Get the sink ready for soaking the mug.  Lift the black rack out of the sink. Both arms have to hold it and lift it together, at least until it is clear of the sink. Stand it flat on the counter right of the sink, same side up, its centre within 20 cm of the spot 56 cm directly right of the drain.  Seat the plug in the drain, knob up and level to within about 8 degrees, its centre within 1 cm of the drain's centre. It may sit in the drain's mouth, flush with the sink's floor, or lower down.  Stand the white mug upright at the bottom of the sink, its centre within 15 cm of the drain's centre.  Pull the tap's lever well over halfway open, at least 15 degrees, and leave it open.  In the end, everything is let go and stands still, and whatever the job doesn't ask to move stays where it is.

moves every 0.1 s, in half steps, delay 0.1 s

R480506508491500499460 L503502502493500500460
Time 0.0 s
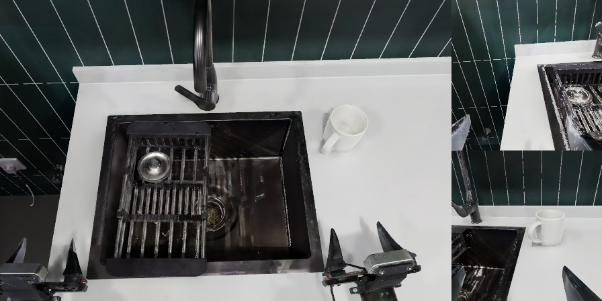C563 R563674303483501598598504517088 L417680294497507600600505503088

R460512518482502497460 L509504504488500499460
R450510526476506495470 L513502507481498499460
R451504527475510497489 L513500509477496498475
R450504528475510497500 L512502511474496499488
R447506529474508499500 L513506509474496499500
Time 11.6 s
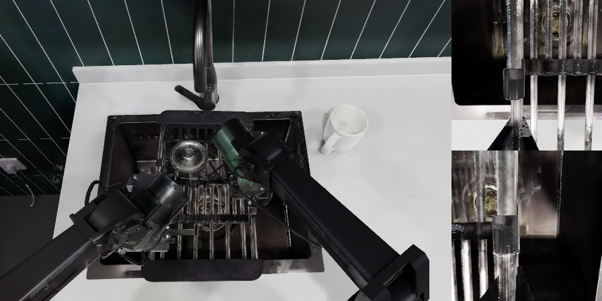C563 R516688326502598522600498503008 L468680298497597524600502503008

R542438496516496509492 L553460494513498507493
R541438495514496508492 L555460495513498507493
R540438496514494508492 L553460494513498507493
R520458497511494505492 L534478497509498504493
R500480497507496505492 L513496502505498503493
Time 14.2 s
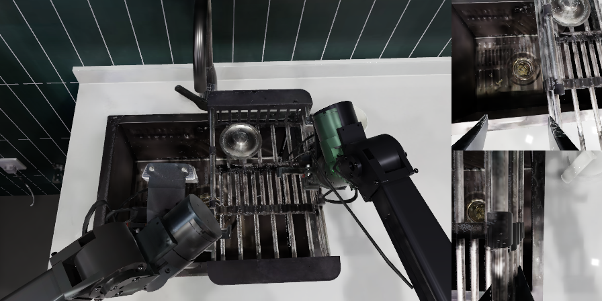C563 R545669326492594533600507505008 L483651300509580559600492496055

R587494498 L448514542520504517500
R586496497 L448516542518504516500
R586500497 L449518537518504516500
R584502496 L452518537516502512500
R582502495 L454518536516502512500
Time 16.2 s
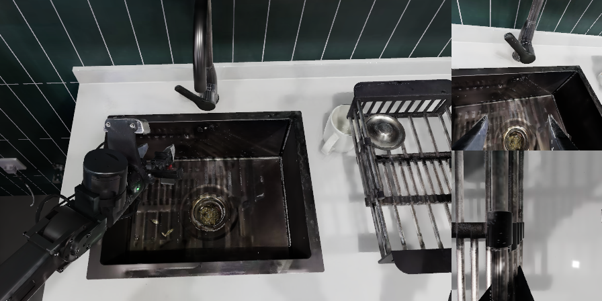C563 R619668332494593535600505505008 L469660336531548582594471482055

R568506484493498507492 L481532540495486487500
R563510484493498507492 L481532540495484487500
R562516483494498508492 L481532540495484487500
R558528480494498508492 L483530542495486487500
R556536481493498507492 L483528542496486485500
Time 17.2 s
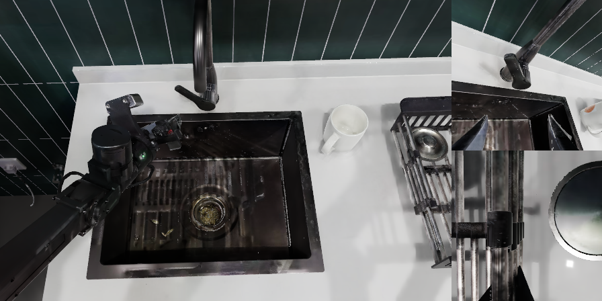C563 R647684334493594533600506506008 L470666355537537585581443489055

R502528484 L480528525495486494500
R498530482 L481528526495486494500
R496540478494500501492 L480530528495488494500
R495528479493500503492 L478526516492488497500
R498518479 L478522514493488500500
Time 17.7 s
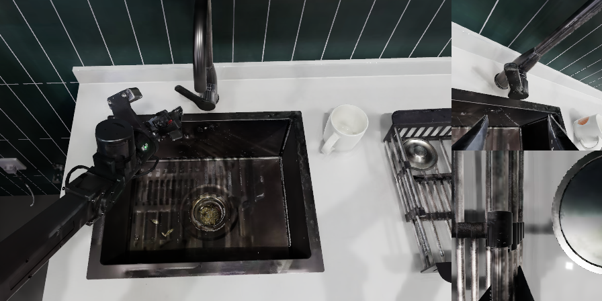C563 R648694334494594534600504506008 L471668360538533586575435491055

R498516479 L478524514493488500500
R496520478494502501492 L478528514493488500500
R496518475494502501492 L479528512492490501500
R497514476493502500492 L479524512493490503500
R500516476492502501492 L477524511493488503500
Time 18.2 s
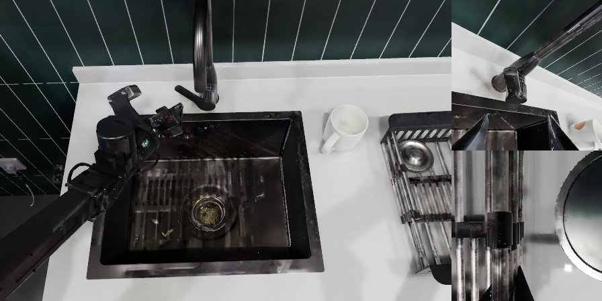C563 R648698334495593536600503506008 L471668362539531587573432491055

R501518474490502500492 L477528511493488503500
R501520474490502500492 L477528511492488501500
R503516472490502500492 L477526508492488504500
R504512473490502497492 L477524505492490504500
R506508475490502497492 L475524504494490505500
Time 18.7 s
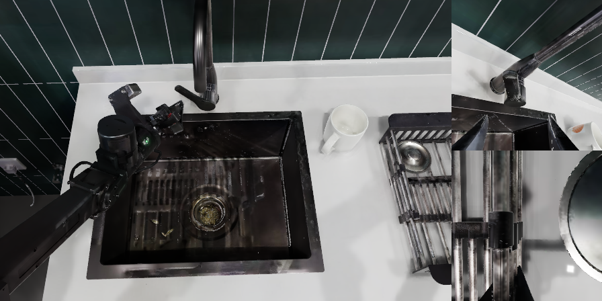C563 R647700334494593536600505506008 L472668364539530587571430492055

R507508473490502497492 L475524504494490505500
R507508473490502497492 L478524504491490506500
R507508473490500497492 L482524502491492506500
R505508476490500497492 L488518499495494504500
R503508478491500499492 L492506501
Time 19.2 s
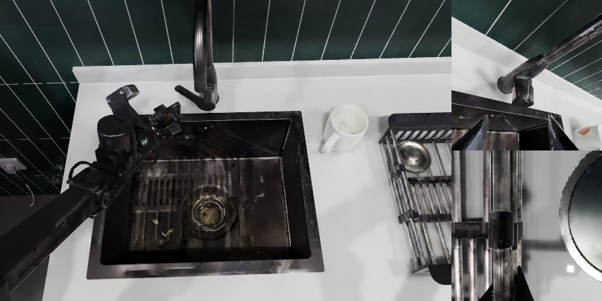C563 R647700334494593536600504506008 L469670364536533587573431496055

R504508481491502499493 L497502500
R502506487493500500492
R501506491
R500506493
R501504498
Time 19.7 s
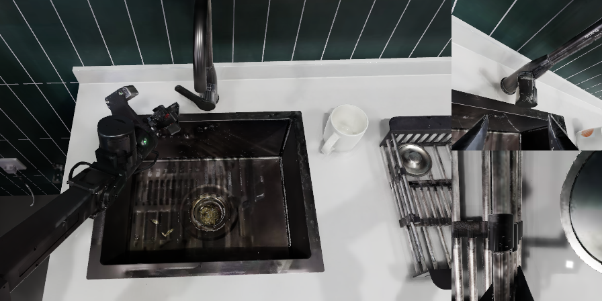C563 R647700332494594533600504506008 L469671364535533588573432497055

R501504498
R501504498
hold
hold
R500502500500502500534
R500502500500502500534
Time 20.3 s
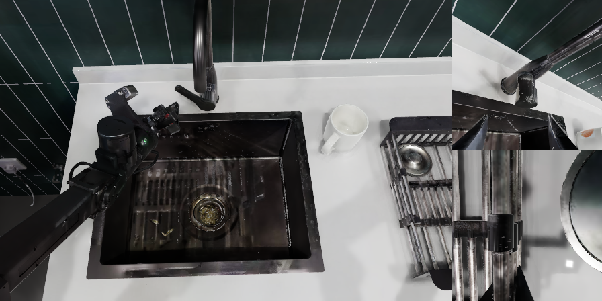C563 R647700331495594532600504506012 L469671364534533588573432497055

R498478503502500501526
R495454507506500502507
R497420505
R494398501
R479404509503498502500
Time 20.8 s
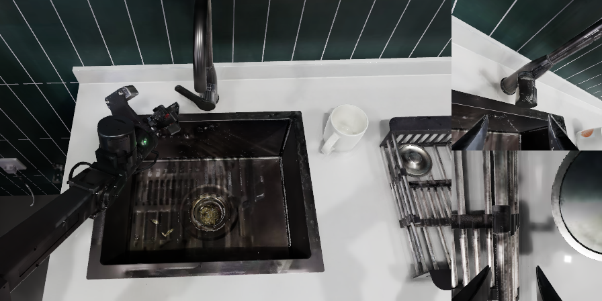C563 R649691331496595531600502504041 L469671364535533588573432497055

R458430514498498503500
R441466524494498505500
R433486531493500503500
R434496534494502501500
R438496535496502499500
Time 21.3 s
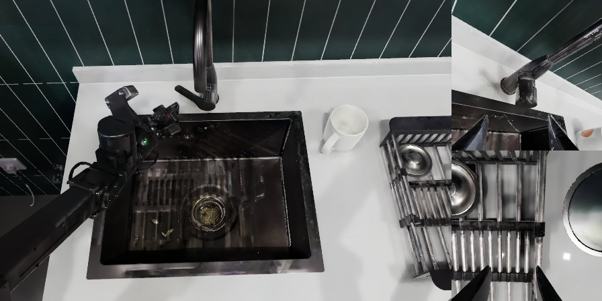C563 R641680334495596528600503507041 L469671364535533588573432497055

R438490535497502498500
R437488533497502498500
R440494533
R440502533498504499500
R464500523
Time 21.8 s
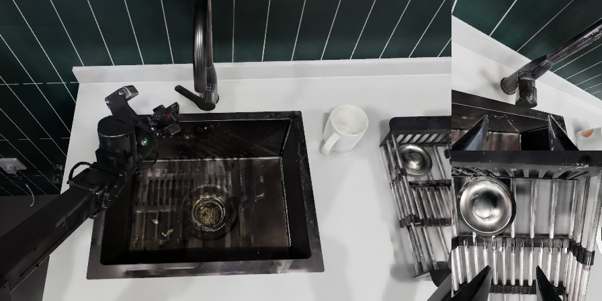C563 R626681341496598522600502508041 L469671364535533588573432497055

R473508520
R476518517
R470520521
R478502521506500499500
R486498517507500497500
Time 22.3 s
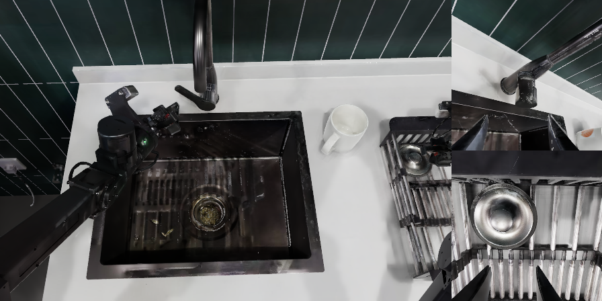C563 R617686345497598518600502507041 L469671364535533588573432497055

R488502513506502499500
R485506514506502499500
R485502514507502500500
R488500513507502500500
R488500513507500500500
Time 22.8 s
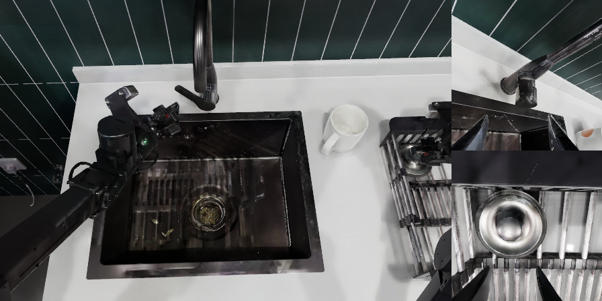C563 R615689346497598518600501507041 L469671364535533588573432497055

R488500513
R489498512
R490492510
R493490510
R496488509
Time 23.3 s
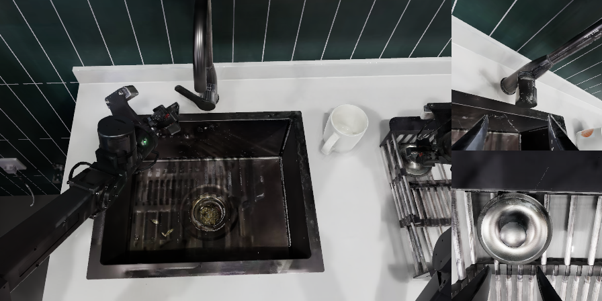C563 R613692347497598519600501507041 L469671364535533588573432497055

R497488508
R497488508
R496488509
R495492507
R497494505
R498496503
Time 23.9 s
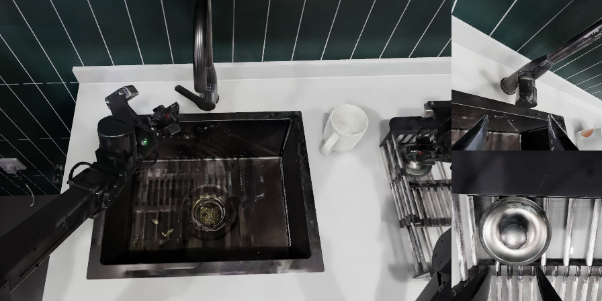C563 R613691347498598521600501506041 L469671364535533588573432497055

hold
hold
hold
R498500506500498500500
R496502512500494500500
R495506511497494500500
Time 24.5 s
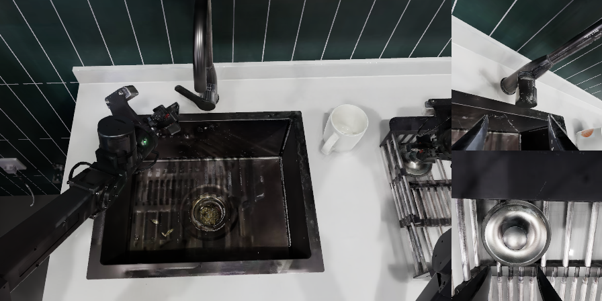C563 R613689348498598522600501506041 L469671364535533588573432497055

R494512508496494502500
R494512508497492500500
R496510509497492500500
R497514508497492500500
R495518507497494500500
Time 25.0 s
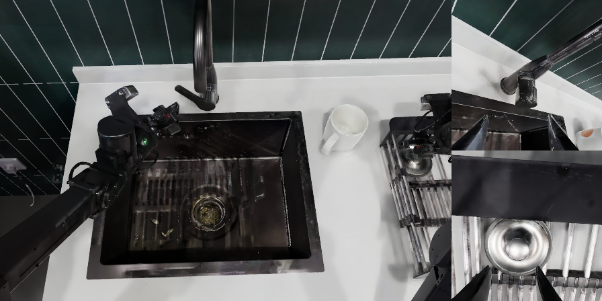C563 R612690352497597522599501511041 L469671364535533588573432497055

R497516505
R498518506
R500522503497496500500
R500520503
R500524500
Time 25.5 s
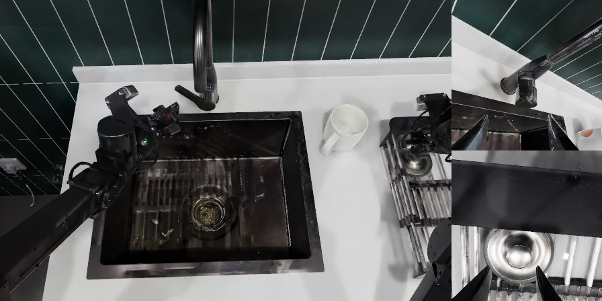C563 R612691353496597522599501513041 L469671364535533588573432497055

R500524500
R498522499
R500520500
R500520500
R500518500
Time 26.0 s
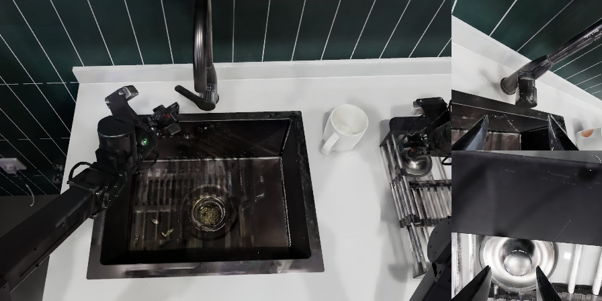C563 R612696353496598521599501514041 L469671364535533588573432497055

R500520500
R500518500
R500516500
R498516499
R498518499
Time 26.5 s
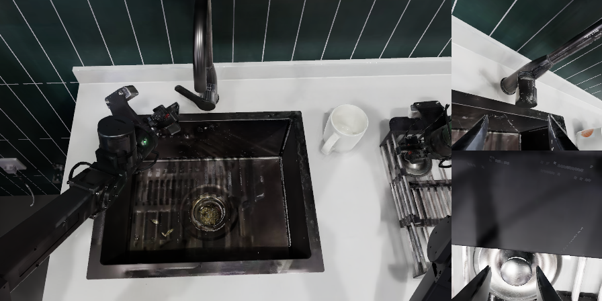C563 R612699353496598521599501514041 L469671364535533588573432497055

R500514500
R500508500
R500504500
hold
hold
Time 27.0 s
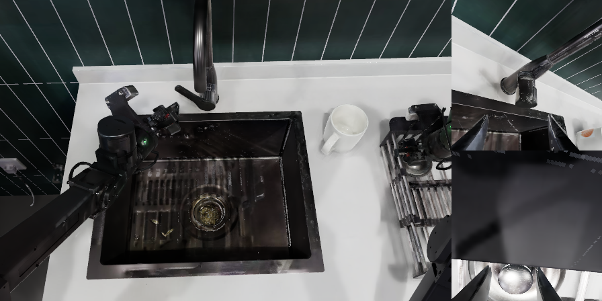C563 R611701353496598521599501514041 L469671364535533588573432497055

hold
R498502499500498500469
R501502498500500500469
R500500497500500500481
R500500500500500500484
R500502500500500500484
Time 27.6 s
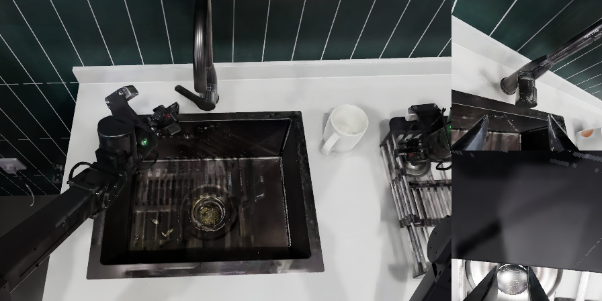C563 R611701353496598521599501514026 L469671364535533588573432497055

R501500498500500500484
R512488487
R523476475
R523438475503498500490
R517408480507496500490
R505388486509494501490
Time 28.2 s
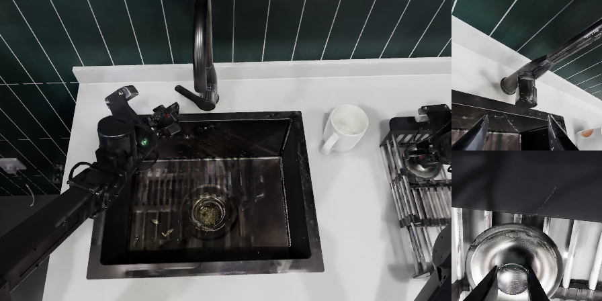C563 R615695349496598522599501514026 L469671364535533588573432497055

R498384486509492501490
R474412481503492502490
R453440476500492503490
R436472476498494503490
R424484483
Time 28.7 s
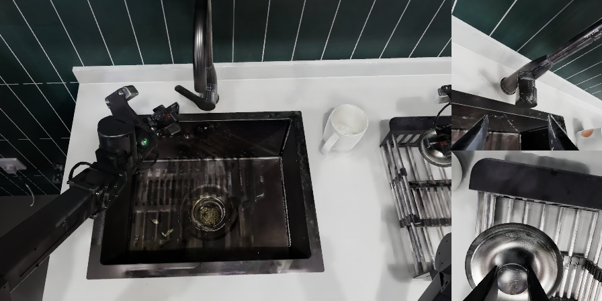C563 R611673346494596527598500520026 L469671364535533588573432497055

R426496486500496500490
R431498490
R434498490501498498490
R431498490
R431498490501498498490
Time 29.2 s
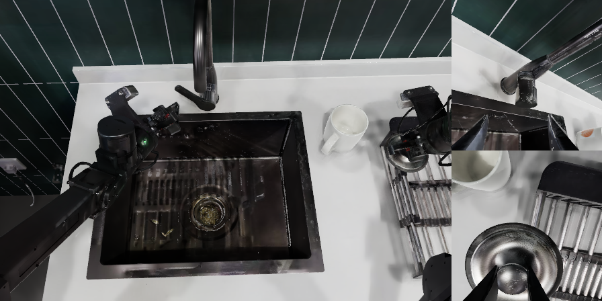C563 R594672342492596526597501525026 L469671364535533588573432497055

R431498490
R432498488501498498490
R432498488
R432498488503498500490
R432498488
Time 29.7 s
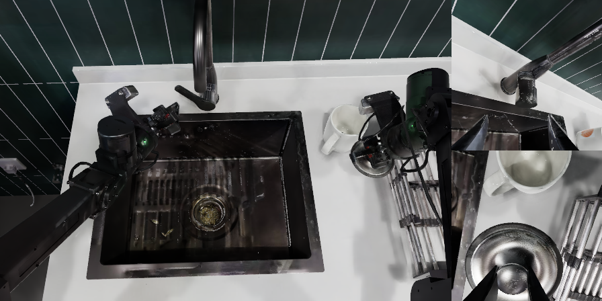C563 R574672338491596525596501530026 L469671364535533588573432497055

R432498488501500498490
R431500490501500498490
R431500490501498498490
R432500488
R432498488501500498490
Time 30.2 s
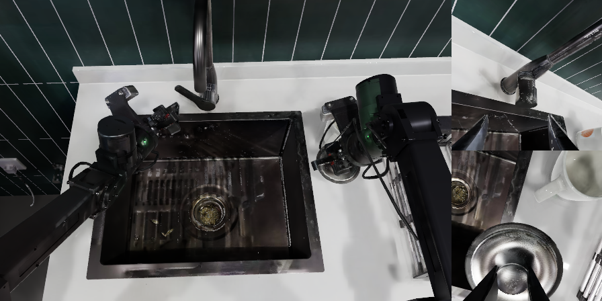C563 R556672335491596525594501533026 L469671364535533588573432497055

R431498490501500498490
R431500490501500498490
R431504490501500498490
R431514493501500498490
R432520496501500498490
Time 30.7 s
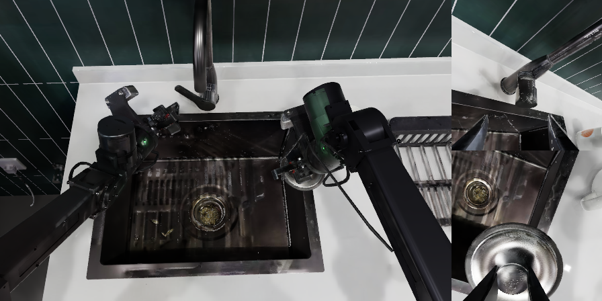C563 R540671331489596524593501537026 L469671364535533588573432497055

R435530498501500498490
R440540499500500497490
R444548502500500497490
R449554503
R458562507501500498490
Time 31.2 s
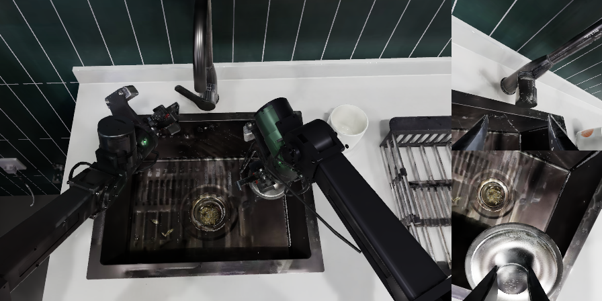C563 R523680328489597523592501540026 L469671364535533588573432497055

R461566509
R468568514
R469570512
R472572512501502498490
R472572512
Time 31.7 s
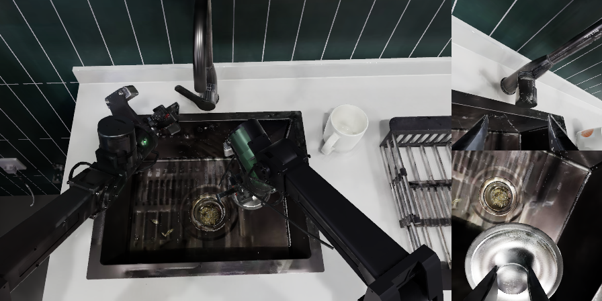C563 R514696328489597521591501541026 L469671364535533588573432497055

R472572512501500498490
R472572512
R472572512
R472572512504500498490
R472572512
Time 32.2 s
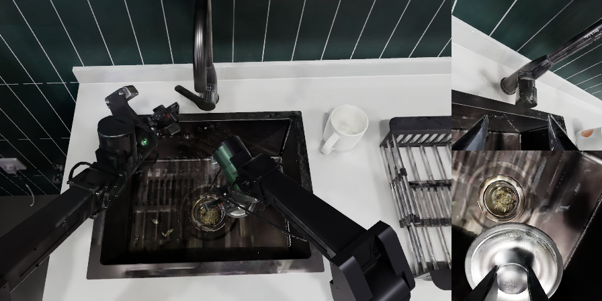C563 R508713329490597520591501542026 L469671364535533588573432497055

R473572510501500498490
R473572510
R473572510
R470570511
R469570512503500500490
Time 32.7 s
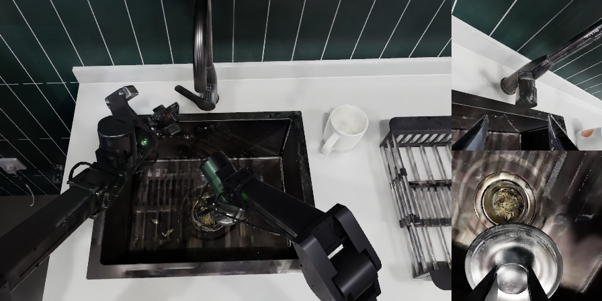C563 R502729329490598519590501543026 L469671364535533588573432497055

R482542512
R485536511
R483538513
R483546507
R492530504
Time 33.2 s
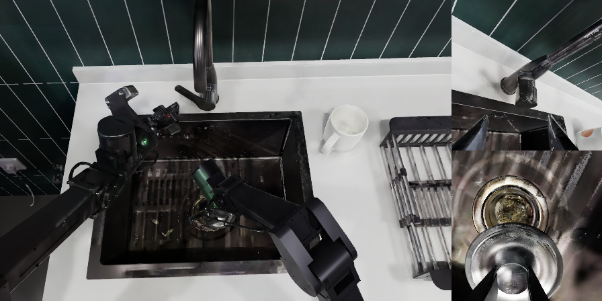C563 R497742330490598518590501544026 L469671364535533588573432497055

R491522509502500497490
R492520511
R494524505
R495522504
R494518508
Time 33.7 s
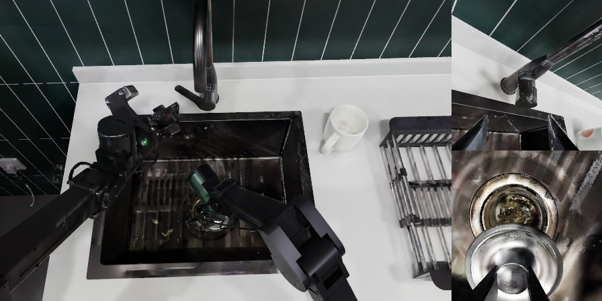C563 R495747330490598518589501545026 L469671364535533588573432497055

R495516507
R495516507
R497518505
R498512506
R501506506
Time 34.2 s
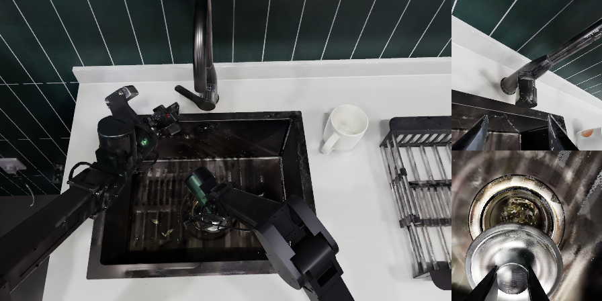C563 R493750330490598518589501545026 L469671364535533588573432497055

R501504506
R501504506
R501504506
R500502503
hold
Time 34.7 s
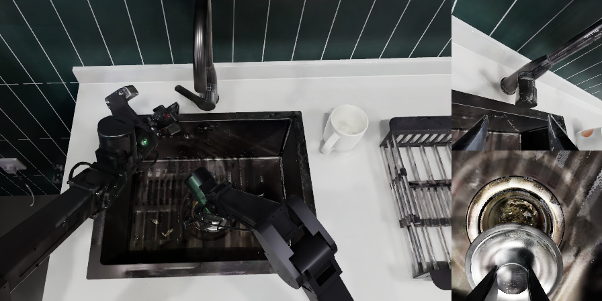C563 R493751331491598519590500545026 L469671364535533588573432497055

hold
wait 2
R498504506
R496508509
R497508508
R498506506
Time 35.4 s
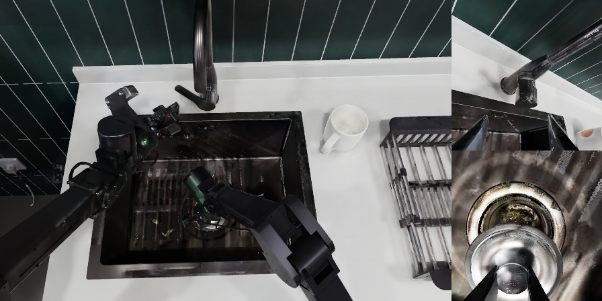C563 R492752332491598520590499544026 L469671364535533588573432497055

R499508509
R500508507
R500508507
R499508509
R500506507
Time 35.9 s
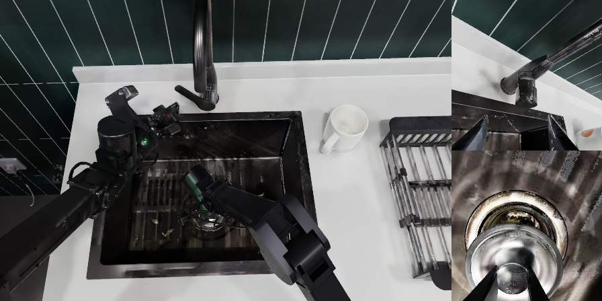C563 R491754334491598520590499544026 L469671364535533588573432497055

R501508506
R498510506
R498508506
R501510506
R501512506
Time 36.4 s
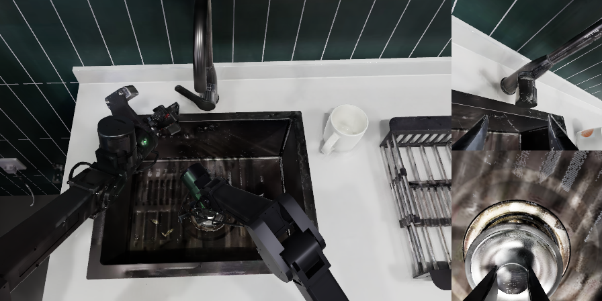C563 R490756336491598520590499544026 L469671364535533588573432497055

R502512504
R503512500
R502512501
R500510503
R502512501
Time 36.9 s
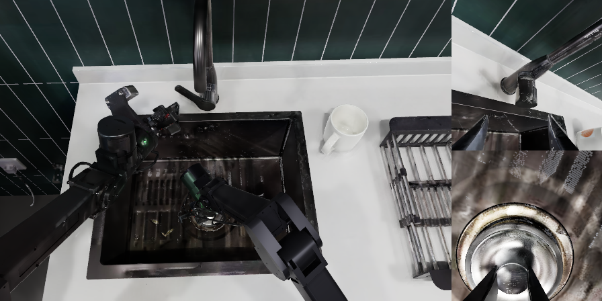C563 R490759337492598519590499543026 L469671364535533588573432497055

R502512501
R502512501
R502514501
R501516498
R501516496
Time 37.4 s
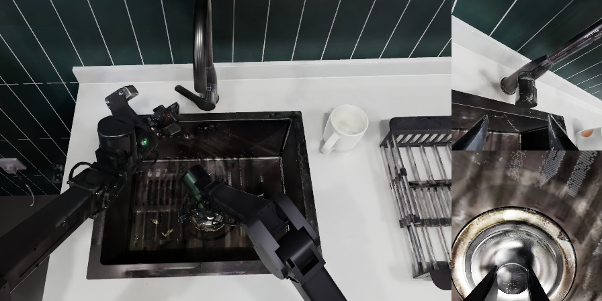C563 R490761337491598520590499543026 L469671364535533588573432497055

R500500500500500500490
hold
hold
hold
R501502498500500500520
R501502498500500500520
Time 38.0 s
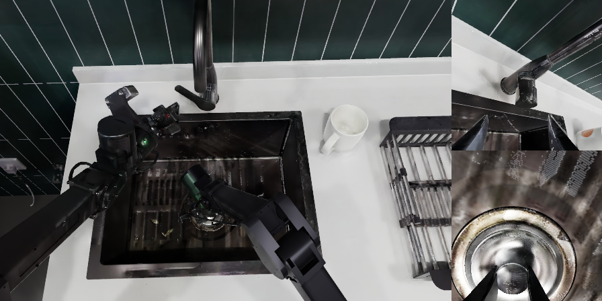C563 R490761337491598520590499543028 L469671364535533588573432497055

R501502498500500500515
R502502497
R504502498
R504502498
R504502498
R504472498
R504442498
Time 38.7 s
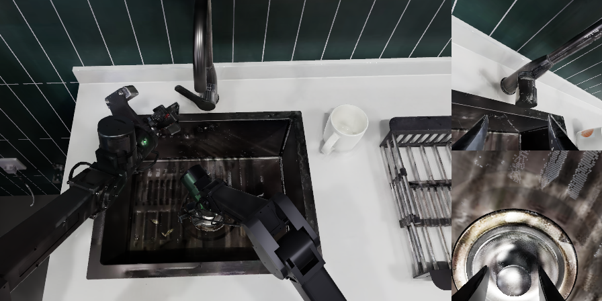C563 R490761337491598520590499543044 L469671364535533588573432497055

R514404505502502501500
R520376514507506505500
R536374516508510503500
R548382515508512503500
R555388512508514503500
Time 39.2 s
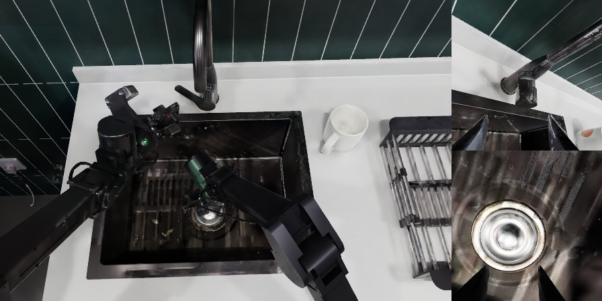C563 R494741338492597521591499541044 L469671364535533588573432497055

R555384512509516504500
R554384514510516503500
R551384512509514504500
R553386511508514503500
R556386511508514503500
